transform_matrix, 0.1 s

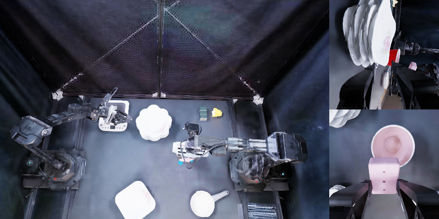R 34 -123 190, 4 10 -99, -9 -99 -10, 35. L 230 151 137, 2 -92 -39, 3 -39 92, 22. Camera -236 5 1243, 43 -3 -90, 1 -100 3
right matrix: 0.995 -0.095 0.039 0.034 -0.098 -0.990 0.099 -0.123 0.029 -0.102 -0.994 0.190; gripper: 0.035
left matrix: 0.999 0.032 0.023 0.230 0.033 -0.388 -0.921 0.151 -0.021 0.921 -0.389 0.137; gripper: 0.022

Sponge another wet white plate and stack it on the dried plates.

right gripper: 0.000
left matrix: 0.999 0.034 0.023 0.230 0.035 -0.389 -0.920 0.151 -0.022 0.920 -0.390 0.136
